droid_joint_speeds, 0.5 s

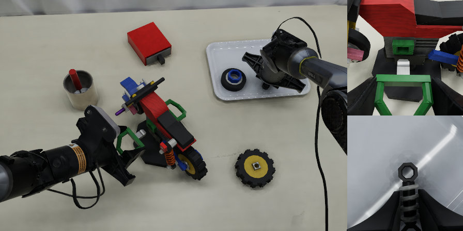R joints 11 127 -86 -27 39 68, 482 -286 20, 32 -25 -91, -62 -79 0, 18. L joints -24 92 -25 46 -31 -27, 273 77 102, 49 -64 -59, -79 -61 0, 57. Camera -6 20 737, 47 -5 -88, -4 -100 4

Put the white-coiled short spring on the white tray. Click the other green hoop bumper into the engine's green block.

[0.00, 0.00, 0.00, 0.00, 0.00, -0.01, 0.62, -0.04, 0.04, -0.06, -0.05, 0.03, 0.01, 0.83]
